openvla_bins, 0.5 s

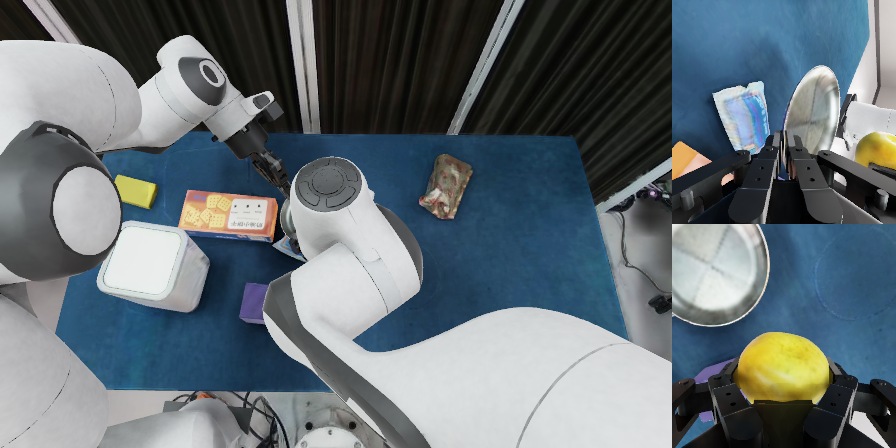R -9 77 713, 0 36 93, 90 40 -15, 67. L -99 -69 828, 56 73 39, 45 12 -88, 4. Camera 867, 0 -36 -93

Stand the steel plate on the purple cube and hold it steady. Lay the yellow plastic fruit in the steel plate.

91 136 125 128 124 119 81 110 164 115 128 139 157 0
